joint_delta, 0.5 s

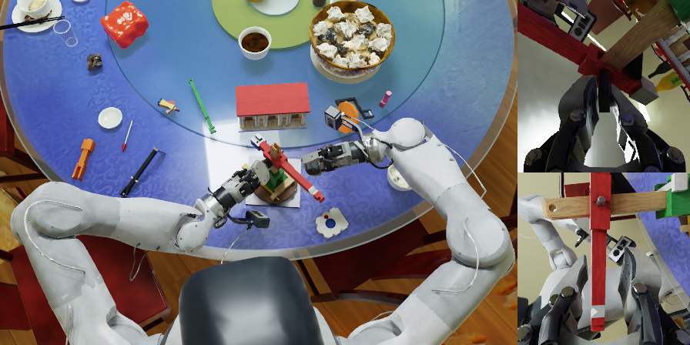R joints -156 47 127 -73 104 -21 78, 446 -127 196, -15 97 -20, 2 -20 -98, 33. L joints -18 -61 51 -121 133 12 -59, 438 -21 188, 67 -74 1, 52 46 -71, 10. Camera 58 -22 1139, 36 1 -93, 1 -100 -1

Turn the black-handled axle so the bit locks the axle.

R636506437407340485309502 L516480479480463449445490
